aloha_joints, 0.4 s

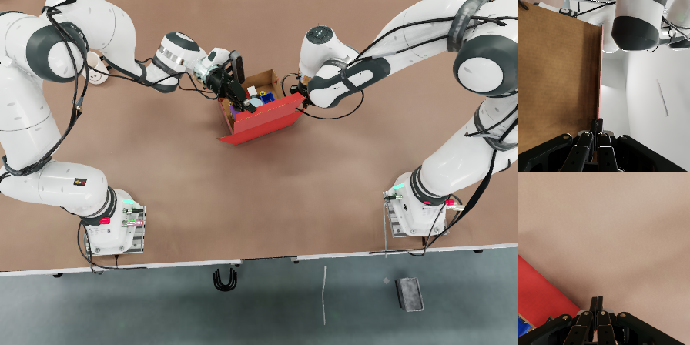R joints 21 13 24 -139 -7 148 76, 334 -174 76, -4 -1 -100, -43 -90 3, 3. L joints -11 31 -27 -120 -73 87 52, 218 22 278, -76 -64 12, 13 4 99, 4. Camera -255 16 1139, 31 0 -95, -6 -100 -1
[-0.199, 0.547, -0.470, -2.100, -1.275, 1.515, 0.900, 0.04, 0.365, 0.221, 0.419, -2.419, -0.117, 2.583, 1.334, 0.04]

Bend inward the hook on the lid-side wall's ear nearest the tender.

[-0.199, 0.551, -0.467, -2.103, -1.276, 1.525, 0.917, 0.00, 0.336, 0.256, 0.444, -2.376, -0.140, 2.563, 1.048, 0.00]
